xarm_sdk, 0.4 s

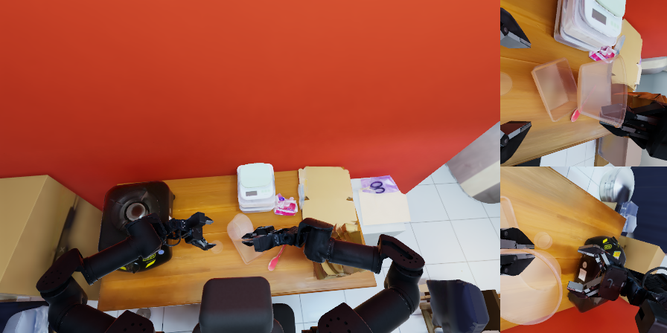R 331 -22 241, 10 78 -61, 93 15 34, 6. L 367 113 203, 6 -71 -70, -99 -14 5, 90. Camera 77 -41 1329, 47 0 -88, -3 -100 -1
right.set_servo_cartesian([331.3, -22.5, 241.1, 150.8, -45.2, 120.6])
right.set_gripper_position(49)
left.set_servo_cartesian([366.9, 112.6, 203.1, 175.5, -45.5, -78.6])
left.set_gripper_position(720)

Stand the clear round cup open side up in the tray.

right.set_servo_cartesian([328.6, -33.4, 190.9, 157.8, -23.3, 124.0])
right.set_gripper_position(24)
left.set_servo_cartesian([357.7, 117.9, 134.6, 177.9, -23.0, -77.5])
left.set_gripper_position(623)
